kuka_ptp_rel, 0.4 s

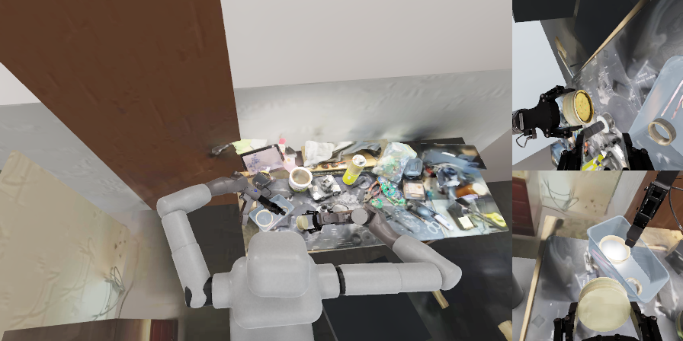R joints 79 93 -110 -117 33 -15 41, 290 -185 126, 15 79 -59, 97 -1 23, 63. L joints -96 21 124 -78 48 -49 30, 341 -70 143, -39 -72 -58, 38 45 -81, 46. Camera -94 43 1344, 49 -1 -87, -7 -100 -2

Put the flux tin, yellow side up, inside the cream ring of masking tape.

R: PTP_REL {A1 -2.72, A2 -1.65, A3 -3.43, A4 3.97, A5 3.49, A6 -12.91, A7 -5.10}
R: GRIP(52.8)
L: PTP_REL {A1 4.99, A2 3.26, A3 -1.08, A4 -0.27, A5 1.95, A6 3.42, A7 7.52}
L: GRIP(54.7)
